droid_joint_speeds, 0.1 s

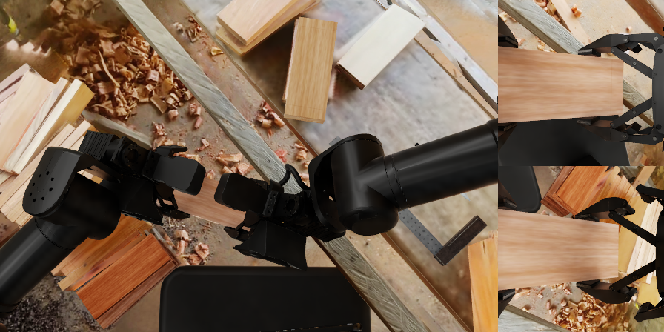R joints 82 -144 -56 -132 -103 21 -30, 305 26 256, 24 53 -82, 91 -42 0, 74. L joints -32 50 -47 -122 -4 33 -86, 344 108 257, -21 -46 -86, -91 42 0, 74. Camera 191 18 1119, 22 -3 -98, -12 -99 0

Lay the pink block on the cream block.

[0.00, 0.00, 0.00, 0.00, 0.00, 0.00, 0.00, 0.68, 0.00, 0.00, 0.00, 0.00, 0.00, 0.00, 0.00, 0.62]
